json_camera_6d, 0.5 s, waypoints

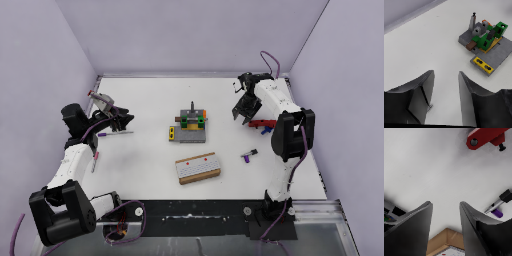R 228 -41 911, 9 40 91, 77 56 -32, 38. L -257 -59 782, 70 -52 49, 71 61 -35, 38. Camera 853, 1 -51 -86
{"right": {"position": [0.228, -0.041, 0.911], "rotation": [0.635, -0.728, 0.259, 0.767, 0.555, -0.322], "gripper": 0.038}, "left": {"position": [-0.257, -0.059, 0.782], "rotation": [0.118, -0.593, -0.797, 0.709, 0.612, -0.351], "gripper": 0.038}}

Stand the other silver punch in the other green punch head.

{"right": {"position": [0.319, 0.061, 0.859], "rotation": [0.948, -0.309, 0.072, 0.301, 0.806, -0.509], "gripper": 0.038}, "left": {"position": [-0.257, -0.059, 0.783], "rotation": [0.117, -0.593, -0.797, 0.709, 0.612, -0.351], "gripper": 0.039}}
